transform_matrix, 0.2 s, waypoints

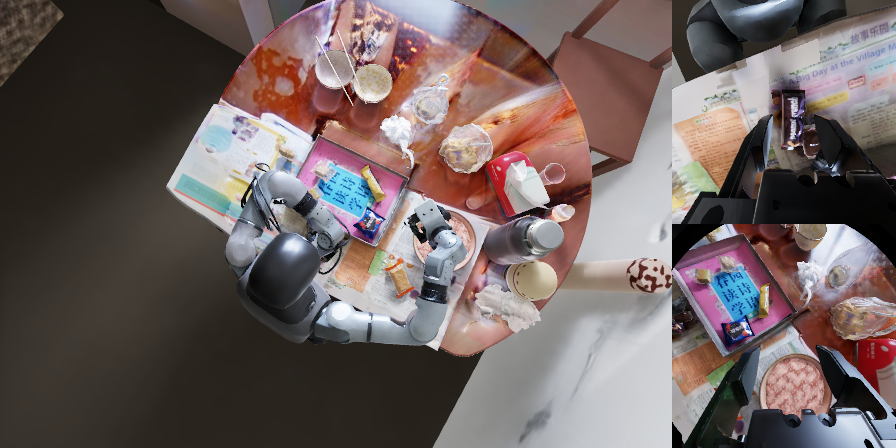R 349 -176 194, 36 51 -78, 89 -44 12, 63. L 118 6 37, -34 8 -94, 23 97 0, 46. Camera 87 -80 1320, 10 7 -99, 56 -83 0
right matrix: 0.284 0.888 0.363 0.349 0.738 -0.444 0.509 -0.176 0.613 0.123 -0.781 0.194; gripper: 0.063
left matrix: -0.909 0.235 -0.344 0.118 0.220 0.972 0.083 0.006 0.354 0.000 -0.935 0.037; gripper: 0.046

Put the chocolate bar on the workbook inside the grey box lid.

right matrix: 0.283 0.886 0.367 0.349 0.742 -0.444 0.501 -0.176 0.607 0.130 -0.784 0.193
left matrix: -0.914 0.227 -0.335 0.116 0.213 0.974 0.079 0.007 0.344 0.001 -0.939 0.023; gripper: 0.045
